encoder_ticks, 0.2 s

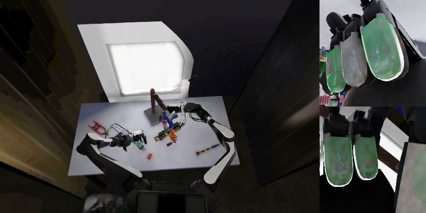R joints -16 -85 101 65 -34 -67, 464 28 183, -44 88 15, -76 -46 46, 17, tips 45 98 72, 49 54 77, 24 79 11, 36 79 -5, 51 78 -21. L joints 57 -47 52 -11 -16 24, 313 168 58, -31 -79 -53, 89 -5 -46, 51, tips 19 -114 69, 21 -36 73, 16 -78 7, 32 -76 -5, 50 -74 -17. Camera -192 45 1306, 56 2 -83, 3 -100 0
1862,1085,3193,2784,1664,1281,17,45,98,72,49,54,77,24,79,11,36,79,-5,51,78,-21,2692,1511,2642,1928,1863,2321,51,19,-114,69,21,-36,73,16,-78,7,32,-76,-5,50,-74,-17

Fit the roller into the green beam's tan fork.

1862,1085,3193,2784,1664,1281,0,45,98,72,49,54,77,24,79,11,36,79,-5,51,78,-21,2772,1514,2613,1945,1727,2398,58,19,-114,69,21,-36,73,16,-78,7,32,-76,-5,50,-74,-17
